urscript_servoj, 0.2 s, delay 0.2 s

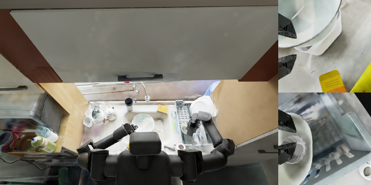R joints -23 -61 33 -81 46 -53 73, 347 -454 174, -7 -14 -99, 46 87 -16, 24. L joints -21 40 -58 -115 -66 5 -73, 363 75 161, 30 -14 -94, -51 81 -28, 38. Camera -87 10 1509, 54 1 -84, 0 -100 -1
servoj([-0.4050, -1.0733, 0.5692, -1.4064, 0.7997, -0.9173, 1.2754]) # right
rq_move(190) # right
servoj([-0.3588, 0.6989, -1.0086, -2.0112, -1.1545, 0.0912, -1.2701]) # left
rq_move(154) # left

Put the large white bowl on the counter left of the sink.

servoj([-0.4049, -1.0620, 0.5747, -1.3885, 0.8233, -0.9212, 1.2546]) # right
servoj([-0.3611, 0.6858, -1.0151, -1.9795, -1.1610, 0.0848, -1.2510]) # left
